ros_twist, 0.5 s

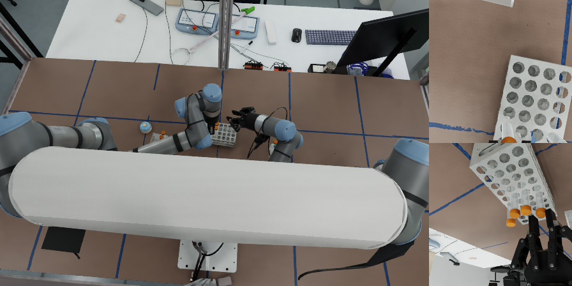R 504 -63 271, 49 68 -55, -82 58 0, 36. L 494 33 140, -2 3 -100, 99 10 -2, 29. Camera -151 -27 1394, 42 3 -91, 7 -100 0

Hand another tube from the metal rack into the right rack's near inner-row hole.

right_twist: {linear: {x: 0.000, y: 0.000, z: 0.000}, angular: {x: 0.00, y: 0.00, z: 0.00}}
right_gripper: {position: 0.036}
left_twist: {linear: {x: 0.001, y: 0.001, z: -0.010}, angular: {x: 0.00, y: 0.00, z: 0.00}}
left_gripper: {position: 0.028}
